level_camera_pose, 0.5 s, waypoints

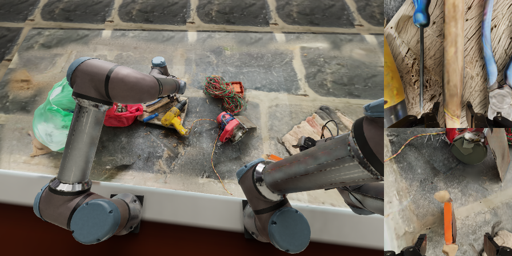R 493 818 173, -16 98 7, 42 0 91, 80. L -162 1008 612, 11 98 -18, -48 21 85, 39. Camera 1067, -1 93 36, 100 1 0
R623704293484598507542500591080 L459752403511598482452521585039

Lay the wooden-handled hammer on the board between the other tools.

L458740405508599486451516586080
